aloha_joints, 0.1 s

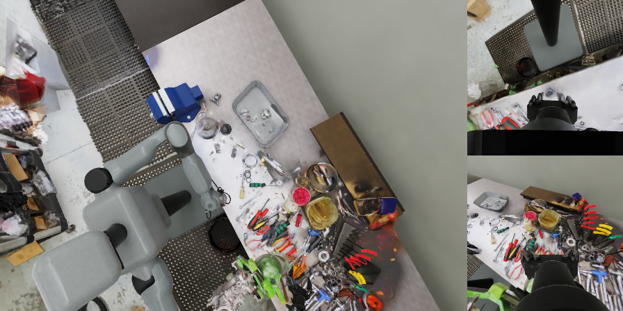R joints -78 -27 22 68 81 -23 -54, 538 -578 260, 51 26 -82, 48 -88 2, 89. L joints 155 81 -99 -98 23 -16 61, 358 -115 15, 6 -14 -99, 36 93 -10, 49. Camera 482 -3 1325, 4 6 -100, 88 -47 0
[2.705, 1.421, -1.728, -1.716, 0.397, -0.275, 1.071, 0.54, -1.356, -0.466, 0.379, 1.191, 1.408, -0.398, -0.941, 1.00]

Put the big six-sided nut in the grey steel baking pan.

[2.712, 1.424, -1.723, -1.707, 0.403, -0.277, 1.065, 0.27, -1.356, -0.466, 0.379, 1.191, 1.408, -0.398, -0.941, 1.00]
